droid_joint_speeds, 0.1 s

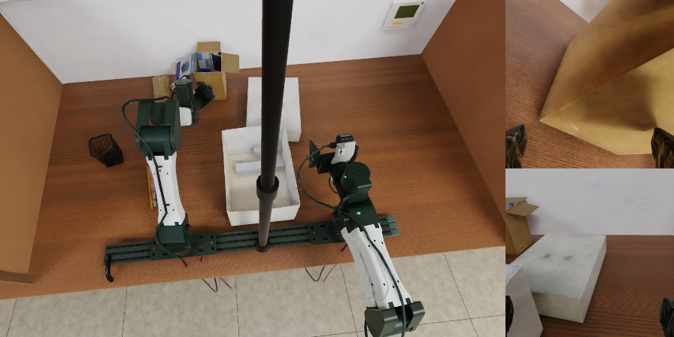R joints 6 0 0 -5 0 4, 240 -217 188, 99 12 -8, 12 -99 -5, 93. L joints -4 132 76 26 10 -38, 589 180 62, 84 -23 -48, 13 -79 60, 82. Camera -190 34 890, 46 -3 -89, -9 -100 -2

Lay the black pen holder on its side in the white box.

[0.00, 0.00, 0.00, 0.00, 0.00, 0.00, 0.00, 0.00, -0.01, -0.02, 0.01, 0.00, 0.00, 0.13]
